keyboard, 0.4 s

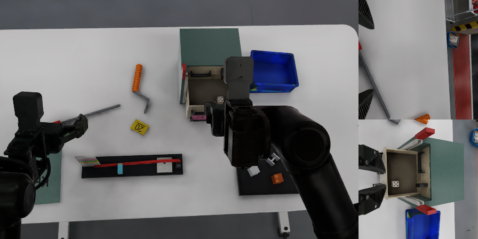R 125 706 330, 0 80 60, 100 -2 2, 22. L -277 812 352, 4 66 75, 100 0 -6, 96. Camera 858, 3 92 38, 100 -4 0

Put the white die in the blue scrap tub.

R> a1 f11 w19 k14 e2 l5
